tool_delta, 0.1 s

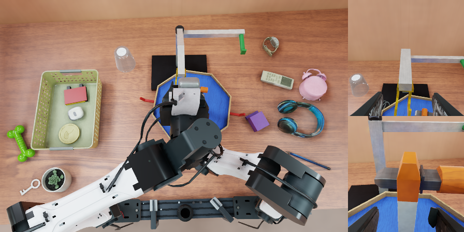R 52 731 312, 12 14 98, 99 -1 -12, 52. L 14 536 251, 0 22 98, 100 0 0, 46. Camera 895, -1 95 32, 100 1 0

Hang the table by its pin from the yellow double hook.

R500500500500500500501 L500498501501500500501
